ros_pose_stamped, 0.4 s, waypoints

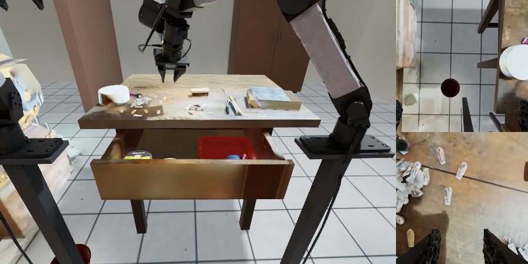R 271 54 98, 42 17 -89, 24 -97 -7, 38. L 270 442 299, 44 -1 -90, -1 -100 1, 94. Camera -411 -3 286, 86 -6 -50, -5 -100 2
right_pose: {position: {x: 0.2706, y: 0.0535, z: 0.0980}, orientation: {x: -0.966, y: -0.111, z: -0.227, w: 0.063}}
right_gripper: {position: 0.0378}
left_pose: {position: {x: 0.2695, y: 0.4420, z: 0.2988}, orientation: {x: 0.974, y: -0.003, z: 0.226, w: 0.005}}
left_gripper: {position: 0.0940}

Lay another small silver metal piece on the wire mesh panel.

right_pose: {position: {x: 0.2814, y: 0.0786, z: 0.0746}, orientation: {x: -0.967, y: -0.110, z: -0.228, w: 0.028}}
right_gripper: {position: 0.0376}
left_pose: {position: {x: 0.2694, y: 0.4418, z: 0.2989}, orientation: {x: 0.974, y: -0.003, z: 0.226, w: 0.006}}
